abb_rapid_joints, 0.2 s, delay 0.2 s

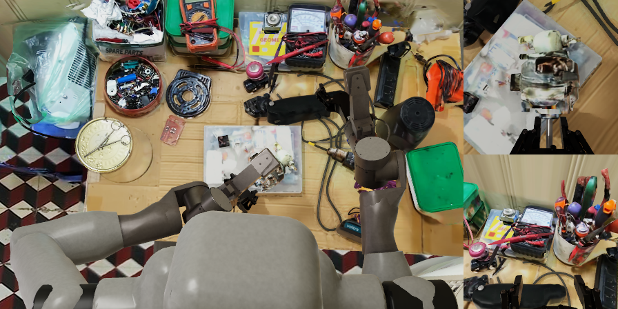R joints -13 11 0 -107 1 36 8, 475 -235 180, 81 12 -57, 16 -99 2, 70. L joints -23 27 82 -102 -57 45 34, 266 -32 55, 30 -37 -88, -79 -62 0, 25. Camera 33 11 1409, 23 0 -97, -1 -100 0
T_ROB_R: MoveAbsJ [-12.7,10.9,-0.3,-106.5,1.4,36.5,8.0], vmax, fine, tool0;
T_ROB_R: g_MoveTo 70.2;
T_ROB_L: MoveAbsJ [-23.5,27.4,82.3,-101.6,-56.7,44.7,34.0], vmax, fine, tool0;
T_ROB_L: g_MoveTo 25.4;

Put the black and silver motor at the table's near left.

T_ROB_L: MoveAbsJ [-24.0,25.9,83.1,-98.4,-55.7,43.4,32.5], vmax, fine, tool0;
T_ROB_L: g_MoveTo 25.9;
